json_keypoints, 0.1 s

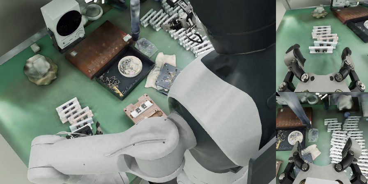R 460 -247 196, 81 11 -58, 14 -99 1, 120. L 338 297 66, 96 -14 -25, -14 -99 1, 110. Camera -182 448 1266, 38 -31 -87, -63 -78 0
{"right": {"points": [362.9, -260.0, 265.7, 449.9, -177.2, 195.8, 470.0, -315.9, 197.1]}, "left": {"points": [222.8, 313.2, 96.2, 328.7, 232.4, 67.0, 346.9, 360.8, 65.6]}}

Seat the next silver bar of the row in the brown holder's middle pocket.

{"left": {"points": [223.7, 317.2, 86.9, 330.3, 236.2, 59.7, 348.5, 365.5, 59.2]}}
